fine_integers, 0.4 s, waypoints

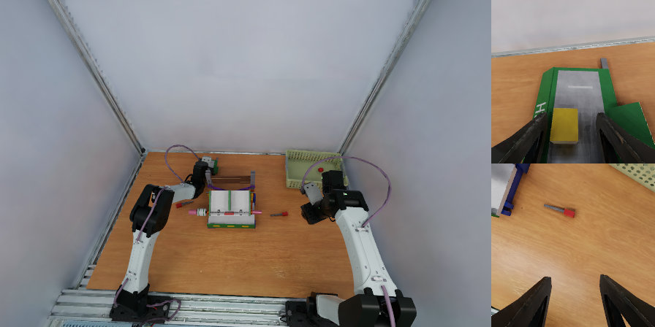R 290 -288 199, 31 15 -94, 43 -90 0, 45. L 612 169 30, 87 4 -49, -3 -99 -13, 46. Camera -51 -64 895, 63 2 -77, 3 -100 0
29034,-28791,19928,-29489,-6618,-5195,4525,61186,16934,3021,-26240,1346,-15296,4587

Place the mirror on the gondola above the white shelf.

29032,-28781,19929,-29490,-6595,-5183,4614,61220,17322,2932,-26221,1369,-15174,4566
